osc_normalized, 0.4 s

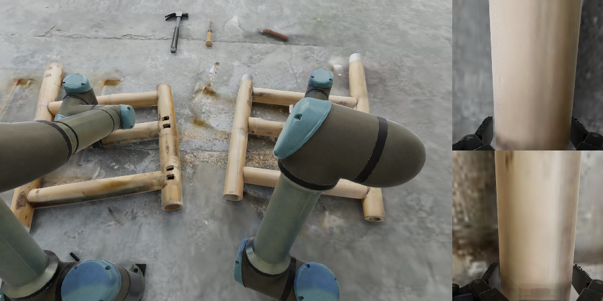R 580 -392 23, -2 -13 -99, 99 -13 0, 87. L 534 461 23, -4 14 -99, -98 -18 1, 88. Camera -18 -43 913, 50 -1 -87, 1 -100 2

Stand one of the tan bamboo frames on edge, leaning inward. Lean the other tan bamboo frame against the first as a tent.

[0.000, -0.001, 0.001, 0.000, 0.000, 0.000, -0.85, 0.000, -0.001, -0.004, 0.000, 0.000, 0.000, -0.85]
